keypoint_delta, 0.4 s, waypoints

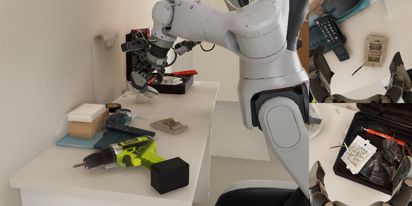R 109 201 1579, -82 57 -5, -7 0 100, 121. L -25 233 1021, -31 92 24, 65 2 76, 103. Camera 388, 0 28 96, 100 1 0

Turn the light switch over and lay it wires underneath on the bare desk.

L517533526526508479524511494
